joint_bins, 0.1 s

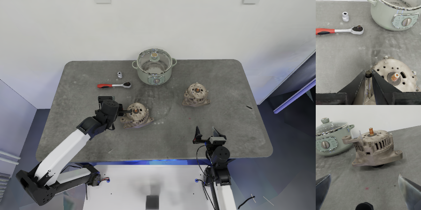R joints 5 0 6 -14 -3 14, 233 -275 155, 98 13 -17, 8 -97 -25, 88. L joints -36 65 63 -38 -24 -23, 314 171 251, 78 -8 -62, -4 -100 8, 9. Camera -107 -16 979, 50 -1 -86, 0 -100 1

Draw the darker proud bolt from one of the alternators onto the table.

128 128 128 128 128 128 255 143 131 130 125 143 136 0
